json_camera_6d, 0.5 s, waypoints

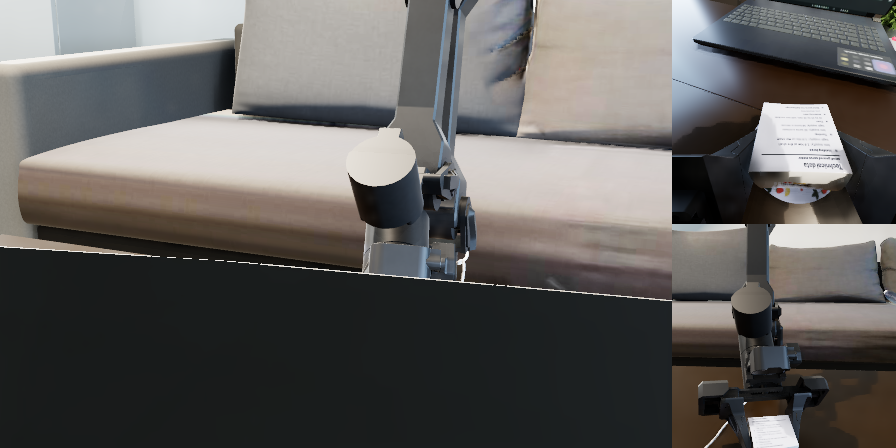R 40 147 664, -9 79 -61, -100 -9 3, 56. Camera 351, 0 -96 -27
{"arm": {"position": [0.040, 0.147, 0.664], "rotation": [0.026, -0.611, -0.791, -0.996, -0.086, 0.033], "gripper": 0.056}}

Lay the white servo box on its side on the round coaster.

{"arm": {"position": [0.034, 0.155, 0.661], "rotation": [-0.040, -0.699, -0.714, -0.992, -0.056, 0.111], "gripper": 0.053}}
